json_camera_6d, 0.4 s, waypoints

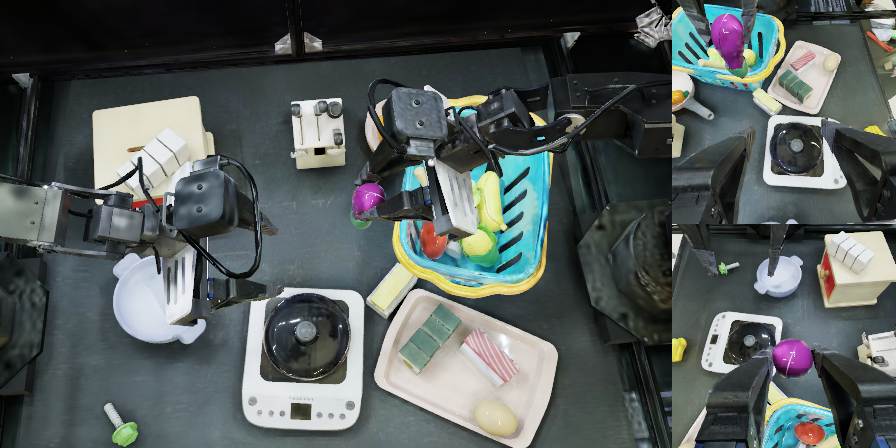R 34 -27 687, -77 32 54, -11 -92 38, 30. L -68 36 672, 80 18 57, 8 91 -41, 58. Camera 890, -1 -40 -92
{"right": {"position": [0.034, -0.027, 0.687], "rotation": [-0.622, -0.235, -0.747, -0.114, -0.916, 0.384], "gripper": 0.030}, "left": {"position": [-0.068, 0.036, 0.672], "rotation": [0.596, -0.374, -0.711, 0.083, 0.909, -0.409], "gripper": 0.058}}

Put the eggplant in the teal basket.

{"right": {"position": [0.080, -0.042, 0.724], "rotation": [-0.771, -0.118, -0.626, -0.169, -0.910, 0.380], "gripper": 0.006}, "left": {"position": [-0.072, 0.086, 0.681], "rotation": [0.705, -0.331, -0.627, 0.076, 0.914, -0.397], "gripper": 0.059}}
